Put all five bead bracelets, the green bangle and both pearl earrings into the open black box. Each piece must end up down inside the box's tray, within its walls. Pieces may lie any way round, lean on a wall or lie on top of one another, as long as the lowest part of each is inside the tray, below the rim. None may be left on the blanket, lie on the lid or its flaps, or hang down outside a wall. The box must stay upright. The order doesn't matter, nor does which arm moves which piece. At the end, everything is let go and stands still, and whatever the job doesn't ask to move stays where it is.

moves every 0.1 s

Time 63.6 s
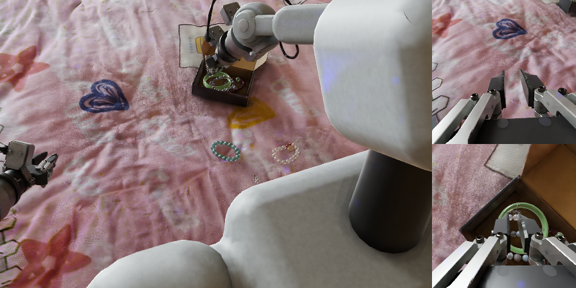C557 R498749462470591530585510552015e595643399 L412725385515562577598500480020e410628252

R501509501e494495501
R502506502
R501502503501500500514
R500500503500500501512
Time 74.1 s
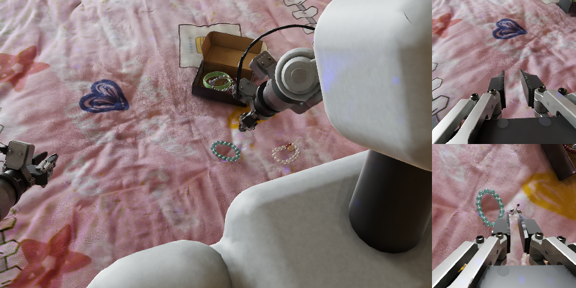C557 R517738411474594523568501574015e622632395 L412725385515562577598500480020e410628252

R488497538502501501490
R489498537
R490498536e485490505
R489498538502500501490e482487506
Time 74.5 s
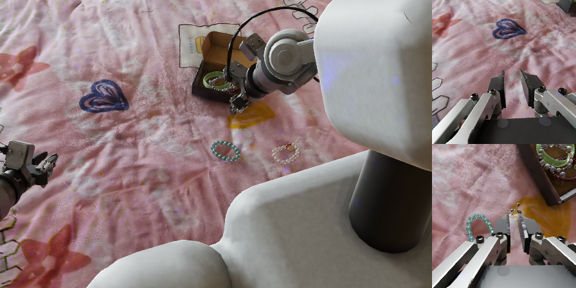C557 R512737424472593524568501574015e617631397 L412725385515562577598500480020e410628252

R492498538
R493499537
R490498538502501500490
R491497537
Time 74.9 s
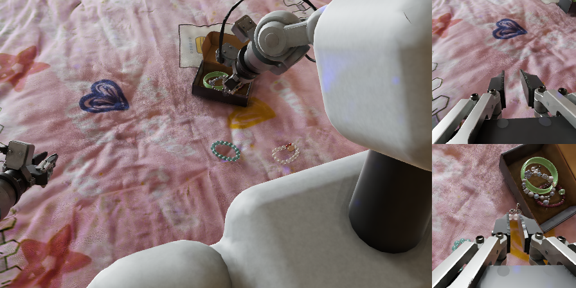C557 R508737438472592526568500574015e611628398 L412725385515562577598500480020e410628252

R491498536501501501490e480488504
R490499537e476487504
R493497539503501500490
R493499538
